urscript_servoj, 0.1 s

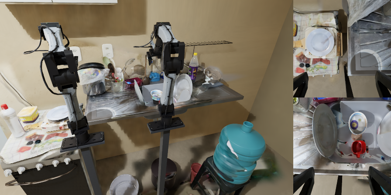R joints -8 81 99 -84 -5 -9, 293 -258 302, 41 3 -91, 3 -100 -2, 80. L joints 13 77 98 -84 6 12, 273 276 318, 46 0 -89, -1 -100 -1, 98. Camera -638 75 608, 83 -24 -50, -28 -96 0
servoj([-0.1483, 1.4190, 1.7276, -1.4600, -0.0933, -0.1510]) # right
rq_move(48) # right
servoj([0.2330, 1.3483, 1.7177, -1.4745, 0.1036, 0.2152]) # left
rq_move(0) # left

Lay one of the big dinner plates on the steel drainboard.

servoj([0.0135, 1.5987, 1.8084, -1.4602, -0.0512, 0.0168]) # right
rq_move(101) # right
